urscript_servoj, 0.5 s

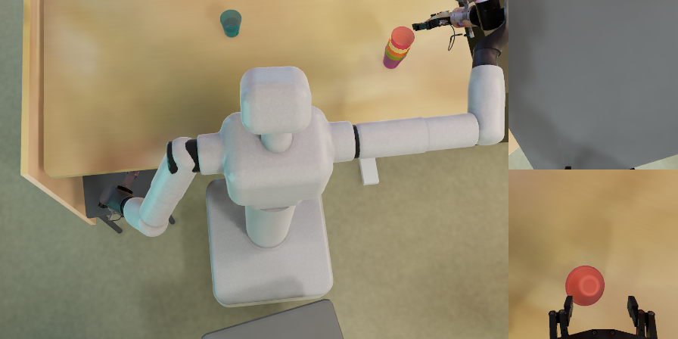R joints 40 91 -37 -76 48 45 62, 433 -513 256, 45 35 -82, 44 -89 -13, 69. L joints 21 26 -11 -43 25 12 -17, 68 579 -291, 11 31 -94, -42 -85 -33, 71. Camera -450 96 1760, 29 -3 -96, -9 -100 0
servoj([0.6920, 1.5800, -0.6478, -1.3343, 0.8450, 0.7839, 1.0848]) # right
rq_move(6) # right
servoj([0.3587, 0.4622, -0.1922, -0.7577, 0.4434, 0.2156, -0.3010]) # left
rq_move(0) # left

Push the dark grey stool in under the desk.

rq_move(1) # right
servoj([0.1381, 0.5325, -0.1491, -0.3644, 0.4589, -0.2343, -0.2270]) # left
